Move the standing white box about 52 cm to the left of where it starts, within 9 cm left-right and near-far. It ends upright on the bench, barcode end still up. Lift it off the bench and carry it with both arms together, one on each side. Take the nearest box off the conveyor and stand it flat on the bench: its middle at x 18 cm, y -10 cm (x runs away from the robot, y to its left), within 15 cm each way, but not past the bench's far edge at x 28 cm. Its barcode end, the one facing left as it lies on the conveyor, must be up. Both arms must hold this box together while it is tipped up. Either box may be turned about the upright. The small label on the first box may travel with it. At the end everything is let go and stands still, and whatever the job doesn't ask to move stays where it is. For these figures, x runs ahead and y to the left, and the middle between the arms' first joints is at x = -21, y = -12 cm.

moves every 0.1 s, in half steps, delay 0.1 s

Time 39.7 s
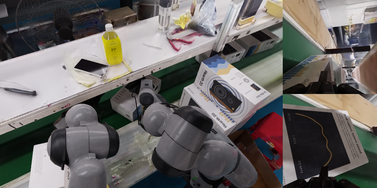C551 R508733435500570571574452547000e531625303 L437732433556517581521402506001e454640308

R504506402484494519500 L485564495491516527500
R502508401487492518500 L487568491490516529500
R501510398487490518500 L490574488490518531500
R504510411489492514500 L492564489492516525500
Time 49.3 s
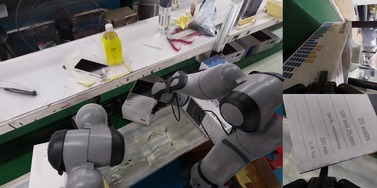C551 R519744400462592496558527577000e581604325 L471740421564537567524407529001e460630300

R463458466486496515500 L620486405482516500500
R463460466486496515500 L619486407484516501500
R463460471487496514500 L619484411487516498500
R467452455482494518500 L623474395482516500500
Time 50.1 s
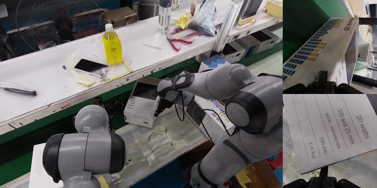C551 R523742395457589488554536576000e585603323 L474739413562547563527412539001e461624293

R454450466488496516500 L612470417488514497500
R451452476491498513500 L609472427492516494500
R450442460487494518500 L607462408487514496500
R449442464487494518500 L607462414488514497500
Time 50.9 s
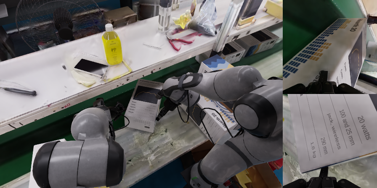C551 R524739386451584479546546576000e590603319 L475736404557558558531419550001e461617284

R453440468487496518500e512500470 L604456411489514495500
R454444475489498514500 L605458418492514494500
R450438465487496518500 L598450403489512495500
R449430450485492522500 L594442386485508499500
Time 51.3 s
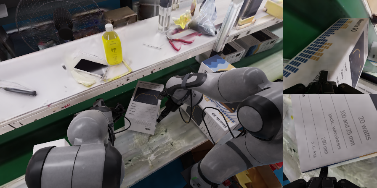C551 R525737382448582475543551575000e592603316 L475734399555562556533423554001e461614279

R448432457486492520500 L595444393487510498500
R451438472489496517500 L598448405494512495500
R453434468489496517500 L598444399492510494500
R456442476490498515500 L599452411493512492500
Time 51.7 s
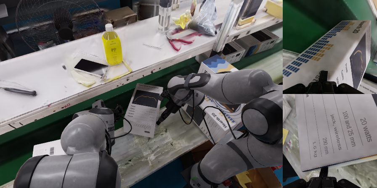C551 R523734376445578469537556575000e594603314 L474731393550568554534427559001e459610272

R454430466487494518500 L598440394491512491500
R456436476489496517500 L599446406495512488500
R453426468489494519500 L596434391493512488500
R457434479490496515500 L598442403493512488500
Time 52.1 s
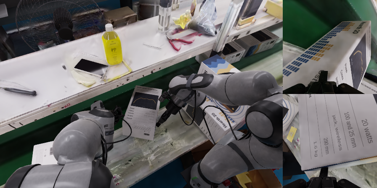C551 R522731371443574464531559574000e596603312 L472728387547571552534430563001e457607266

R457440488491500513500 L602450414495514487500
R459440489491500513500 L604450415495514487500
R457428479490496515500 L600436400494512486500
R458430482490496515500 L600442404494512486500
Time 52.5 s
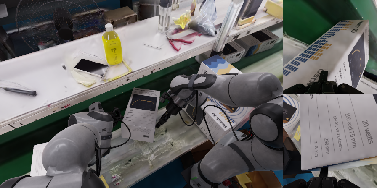C551 R521729368442572461527562574000e597603310 L471725382546573551533433566001e454605260

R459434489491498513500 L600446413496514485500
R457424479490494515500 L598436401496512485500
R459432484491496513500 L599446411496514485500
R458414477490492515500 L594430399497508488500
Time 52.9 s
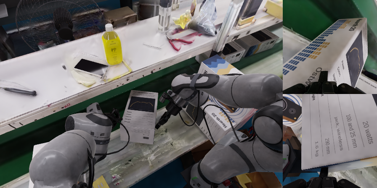C551 R520725365440568458522564573000e599604308 L471720377546573550531434568001e450604252

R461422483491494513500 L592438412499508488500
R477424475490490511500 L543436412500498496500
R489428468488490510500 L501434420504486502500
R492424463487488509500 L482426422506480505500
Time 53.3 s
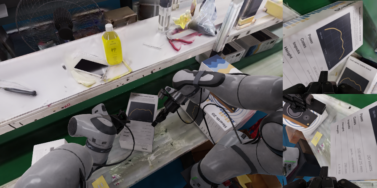C551 R515715363436563456513566574000e602605305 L482712369552572547529434569001e447603241

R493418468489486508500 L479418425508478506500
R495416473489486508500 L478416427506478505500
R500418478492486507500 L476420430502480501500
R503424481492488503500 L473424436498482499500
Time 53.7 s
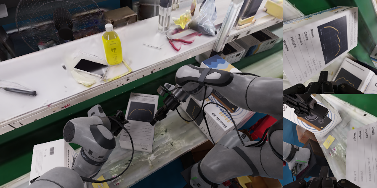C551 R512702360434556450501567574000e606606300 L480699361545572553522434572001e445605223

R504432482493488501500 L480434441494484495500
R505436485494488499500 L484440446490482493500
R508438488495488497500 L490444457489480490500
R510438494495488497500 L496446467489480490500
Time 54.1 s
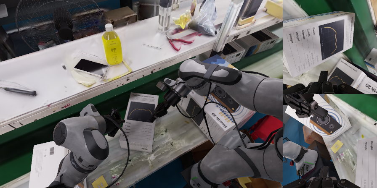C551 R511691358433553448493566575000e609607297 L477688356543573553512437577001e448609209

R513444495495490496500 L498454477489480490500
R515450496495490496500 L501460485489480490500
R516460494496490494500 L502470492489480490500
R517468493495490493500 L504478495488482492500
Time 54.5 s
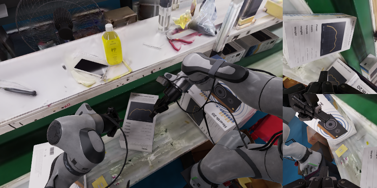C551 R511683359432550447487563576000e611608296 L476682354542573553499442581001e451611204

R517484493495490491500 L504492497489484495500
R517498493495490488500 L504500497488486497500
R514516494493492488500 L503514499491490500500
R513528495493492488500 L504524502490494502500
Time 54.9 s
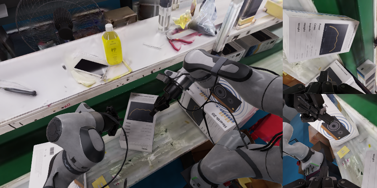C551 R511680359433550446485562577000e612608296 L476682354541575552490447584001e453611204

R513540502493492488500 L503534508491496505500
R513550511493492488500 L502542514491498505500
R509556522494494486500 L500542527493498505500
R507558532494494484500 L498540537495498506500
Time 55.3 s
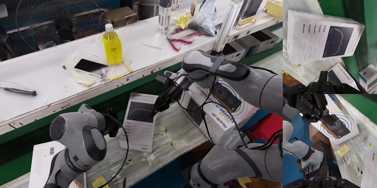C551 R511683359434550444484563576000e610607299 L476687354540578549489452587001e454609207

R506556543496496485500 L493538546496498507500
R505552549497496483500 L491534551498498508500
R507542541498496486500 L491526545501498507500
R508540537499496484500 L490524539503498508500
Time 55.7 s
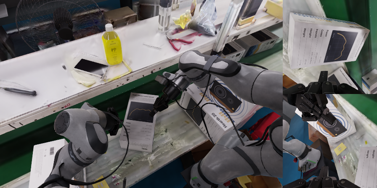C551 R511688364434551444484563576000e606606304 L475692358538580546487455589001e455607214

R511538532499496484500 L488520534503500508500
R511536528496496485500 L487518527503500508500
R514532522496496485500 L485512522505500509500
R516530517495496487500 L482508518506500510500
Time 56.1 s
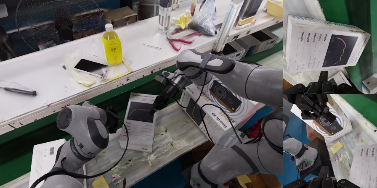C551 R511690367435552445485563577000e604605307 L473695361537581545486457589001e455605219

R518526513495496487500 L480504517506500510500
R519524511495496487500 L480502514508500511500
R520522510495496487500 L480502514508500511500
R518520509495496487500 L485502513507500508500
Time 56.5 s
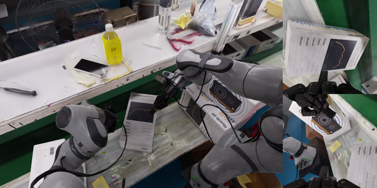C551 R512692368435553445486563577000e603604308 L470695362535582546486456589001e455605221

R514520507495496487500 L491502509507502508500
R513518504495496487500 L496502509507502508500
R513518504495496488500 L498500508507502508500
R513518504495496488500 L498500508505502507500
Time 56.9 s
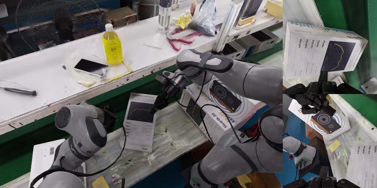C551 R513692368436553445486563577000e603604308 L469695363534582546485456589001e455605221

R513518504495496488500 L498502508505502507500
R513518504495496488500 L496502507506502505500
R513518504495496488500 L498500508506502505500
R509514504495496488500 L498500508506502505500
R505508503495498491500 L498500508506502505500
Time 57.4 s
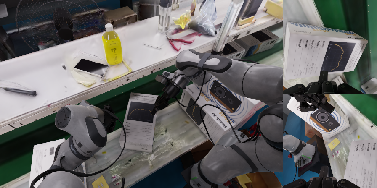C551 R514694369438555444487563577000e602604309 L469695363534582546486456589001e455605221

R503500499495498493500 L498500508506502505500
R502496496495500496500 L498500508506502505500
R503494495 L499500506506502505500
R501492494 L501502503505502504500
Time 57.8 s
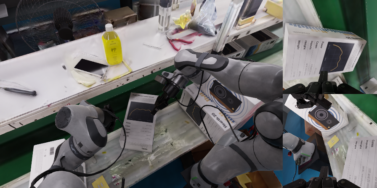C551 R514695370439555444487563576000e600604311 L469695364533582548487454588001e455605221

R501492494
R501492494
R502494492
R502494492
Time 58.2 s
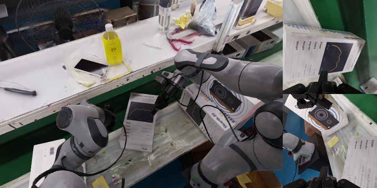C551 R514695370439555443487564576000e600604311 L469695364533581548488453588001e455605221

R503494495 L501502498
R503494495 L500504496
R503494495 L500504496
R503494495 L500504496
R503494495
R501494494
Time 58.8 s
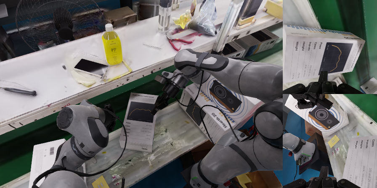C551 R514695369439555443488564576000e600604311 L469695364532582548488453587001e455605221

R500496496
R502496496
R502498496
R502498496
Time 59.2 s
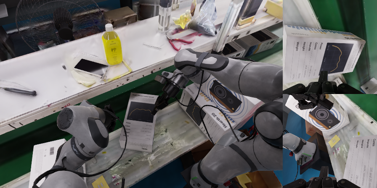C551 R514695369439555443488565575000e600604311 L469696364532581548488453587001e456605221

R499498497
R510526494 L499520506498500499500
R518554491499498497500 L497544514497500496500
R520558492 L497548516
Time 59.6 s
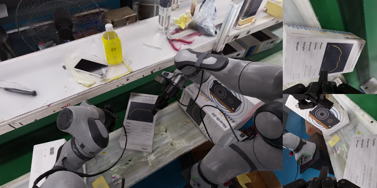C551 R515696369440556442488565575000e600604312 L469697364533581548487453587001e455604223

R525578490502498496500 L496564522495500497500
R528590489502500496500 L496574527493502496500
R525580490 L498562526495502497500
R527586486504500497500 L497566530495502497500
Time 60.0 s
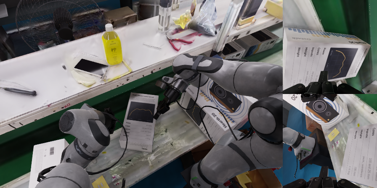C551 R518705367443556440489567573000e597603314 L467707365533582546487455588001e455603229

R529590485504500495500 L496568536494502499500
R526578488506500496500 L496556536
R529586485504500495500 L491564540496502500500
R530590484504500495500 L488570543495502502500
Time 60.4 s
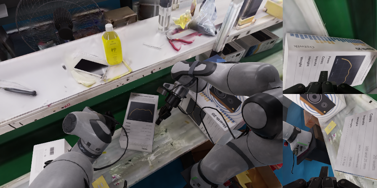C551 R521716364445558439490568573000e594603318 L466716367533583544487458590001e454603239

R527580486 L490560539
R528586483506498496500 L484568541494502504500
R528592480506498496500 L479574543495504506500
R521576484506498496500 L482558538496504505500
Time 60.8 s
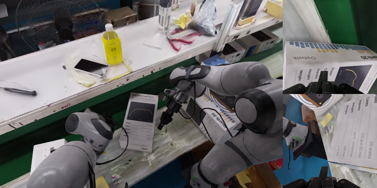C551 R525726362448559439492568573000e591603322 L463726369531585542489460591001e454603248

R519582480506498496500 L479568534495506506500
R514586480507498495500 L478576532494508508500
R508570484508500497500 L482558527495506506500
R498570481508498497500 L489564519493510505500
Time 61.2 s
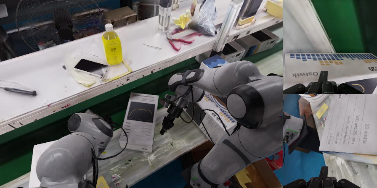C551 R528736359451562438493568573000e586604326 L460736370529588538493462592001e454605258

R493568483508498497500 L495562515493512505500
R489566481508498497500 L497560512493512505500
R488560483508498497500 L500556509494512504500
R486554487510498498500 L503548508494510504500
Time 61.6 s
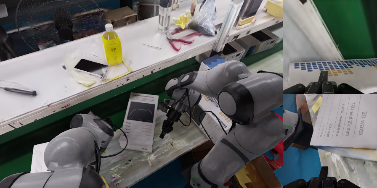C551 R528743357454564438493567574000e582605330 L459744369529590533499466594001e453607265

R486544489509500500500 L505538507495510502500
R487538491509500500500 L507530508496508500500
R488532492509500500500 L509524509496508500500
R490530493509500500500 L509520509496508500500
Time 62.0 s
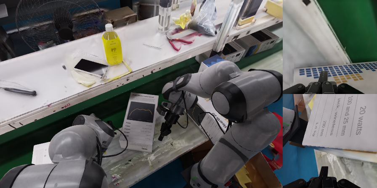C551 R526747356455565439492565575000e578605332 L459749368529591530503468595001e453608269

R490528493508500502500 L511520510496508500500
R491528491506500501500 L512520508496508500500
R493528492506502501500 L512518508496508500500
R495524496506502501500 L509514509496506498500
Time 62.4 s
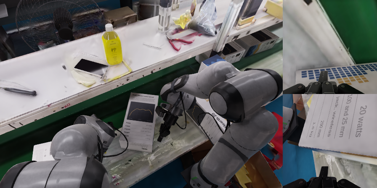C551 R525749356456566439492565576000e577606333 L460752367529592528505469595001e454609270

R497520496506502501500 L508508511
R497516496506502501500 L507504512
R496516498506502501500 L507502512
R496514498506502501500 L507502512
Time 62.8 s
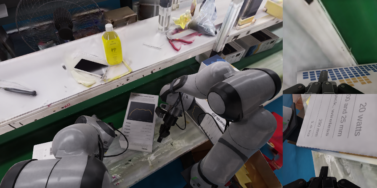C551 R525750356456566439492565576000e576606333 L460752367529592528505470595001e454609271

R496514498506502501500 L507502512
R496514498506502501500 L507502512
R496514498506502501500 L507502512
R496514498506502501500 L508502511
R498512495 L505504507
R501508494 L501502503
R502504496
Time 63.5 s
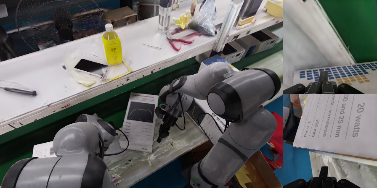C551 R524752356456567441492563577000e576606333 L461753368530591527506470595001e454610272

hold
hold
hold
hold
hold
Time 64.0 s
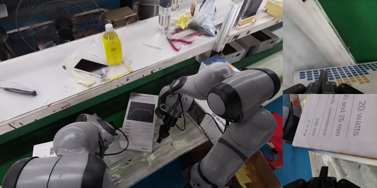C551 R525752356456567441492563577000e576606333 L461753368530592526507470595001e454610273

hold
hold
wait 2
R492514503503500499500 L514514498496502500500
R484530506504500497500 L528530498493504501500
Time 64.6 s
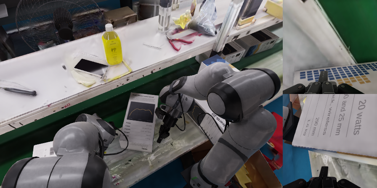C551 R525752356456568441493563578000e575606333 L461753368531592526507471595001e454610273

R474536507 L538536496489506499500
R468538507504500495500 L541538498488506501500
R462524510503500499500 L546528496486508497500
R456508516502500501500 L551518491487510496500
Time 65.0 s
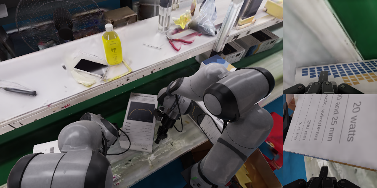C551 R521756356455569444494561579000e572607335 L467757367532593519511476597001e455611276

R454492522502502505500 L560508487486510493500
R449484526501504507500 L577504480482512491500
R447482527501504507500 L580504477485510490500
R439474530500504509500 L587498476484510492500
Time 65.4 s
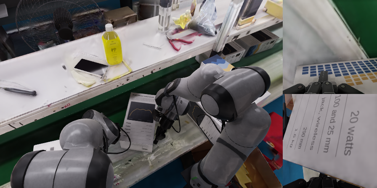C551 R519756356455569444494560579000e571607335 L468757367532594514514481597001e455612277

R431466531499506511500 L595494475484510492500
R434440530497506514500 L592468476489508495500
R436416531497506519500 L588444479494508495500
R436416531496506518500 L588444479495506493500
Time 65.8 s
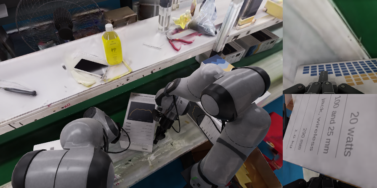C551 R519756356454569444494560579000e571607335 L468757367529595511516484597001e455612277

R437418529497506516500 L591446478495506491500
R439426528497506514500 L593452474495506488500
R441434525497506512500 L595458471495508487500
R442440523497506512500 L595462469494508486500
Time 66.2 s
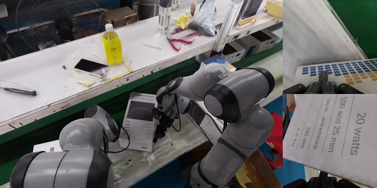C551 R518753357453568444492560580000e573607334 L467755368527596512516483597001e456612276

R442442523497506512500 L595462469494508486500
R442442523497506512500 L595462469494508486500
R442442523497506512500 L595462469494508486500
R444438510494506513500 L600462455488510488500
R445434500490506515500 L604462442485512490500
R451432483487506514500 L609456433480514490500
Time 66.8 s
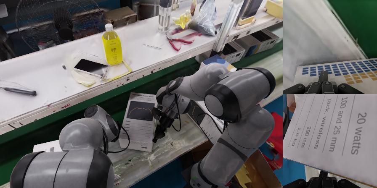C551 R518753356452568444492560579000e574606334 L467755367527596510516485598001e456611276

R455432469481506511500 L611452432480512490500
R459428460480506510500 L612446426478512491500
R460426454478506509500 L611442423478510491500
R461418452476506508500 L611434423478508489500
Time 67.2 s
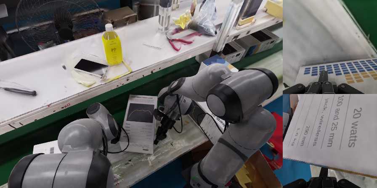C551 R520752352452565441494564576000e575606333 L469754361525597500520495598001e455610274

R463412453475506510500 L610428425481508489500
R463400457475504510500 L608416430486506487500
R462390464476504513500 L607408436488504488500
R459398475480504513500 L602418450493504488500
